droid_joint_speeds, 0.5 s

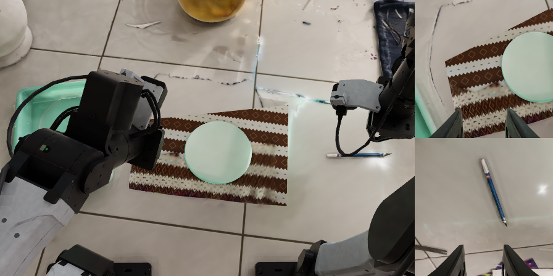R joints -21 93 81 -79 7 -92, 256 -320 163, -6 -10 -99, 95 -32 -3, 31. L joints -24 57 50 -49 -2 -3, 243 99 182, 53 -20 -83, -35 -94 0, 34. Camera 3 1 718, 39 -1 -92, -1 -100 1

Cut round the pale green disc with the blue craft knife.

[-0.07, 0.04, 0.12, -0.11, -0.08, 0.02, 0.68, 0.00, 0.00, 0.00, 0.00, 0.00, 0.00, 0.65]
